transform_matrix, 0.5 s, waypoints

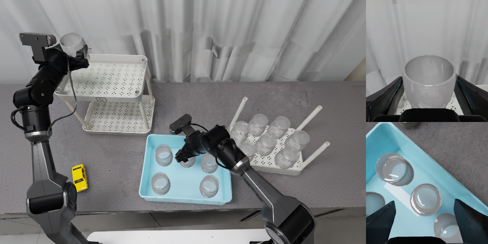R 327 -36 136, 33 25 -91, 63 -78 1, 81. L 561 326 394, 98 -12 -17, -13 -99 -1, 70. Camera 1 -8 852, 52 -1 -85, -2 -100 0
right matrix: 0.705 0.629 0.328 0.327 0.575 -0.778 0.255 -0.036 0.415 0.009 -0.910 0.136; gripper: 0.081
left matrix: 0.165 -0.127 0.978 0.561 -0.034 -0.992 -0.123 0.326 0.986 -0.013 -0.168 0.394; gripper: 0.070

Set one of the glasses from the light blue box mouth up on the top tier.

right matrix: 0.706 0.622 0.339 0.333 0.565 -0.783 0.260 -0.031 0.427 0.008 -0.904 0.077; gripper: 0.082
left matrix: 0.171 -0.140 0.975 0.603 -0.038 -0.990 -0.136 0.321 0.985 -0.014 -0.175 0.347; gripper: 0.060
